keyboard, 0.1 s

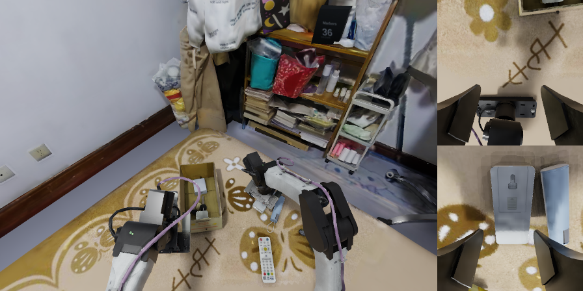R 164 816 486, 25 91 33, 75 3 -66, 71. L -151 677 261, -2 89 46, 100 1 1, 86. Camera 866, -1 72 70, 100 1 0

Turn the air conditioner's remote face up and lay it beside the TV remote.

-
